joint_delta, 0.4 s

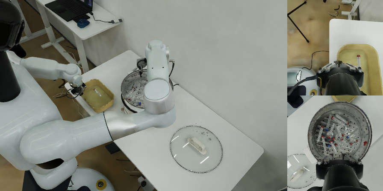R joints 38 66 -78 74 8 -1 -65, 612 -56 257, 19 13 -97, 66 71 22, 31. L joints 48 -29 14 -114 -131 -47 -81, 335 350 48, 14 27 -95, 99 -1 14, 4. Camera 6 -626 1153, 43 49 -76, 75 -67 0

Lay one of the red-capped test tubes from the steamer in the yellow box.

R485580444441297784594489 L500500500500500500500496
